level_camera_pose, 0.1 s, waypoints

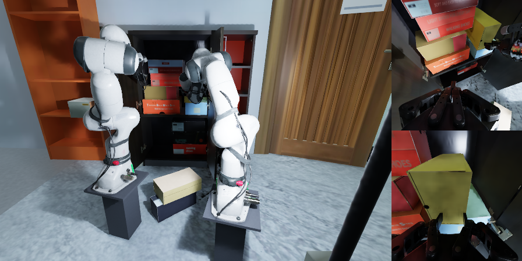R -31 235 1527, 13 50 86, 99 1 -15, 55. L -364 114 1348, 29 75 60, 88 3 -47, 1. Camera 921, 0 33 94, 100 -1 0
R492559632513550586599501485055 L409529587529575560588503453001

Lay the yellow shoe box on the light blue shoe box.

R494559636511548587599500488055 L409529587530574560588503453000
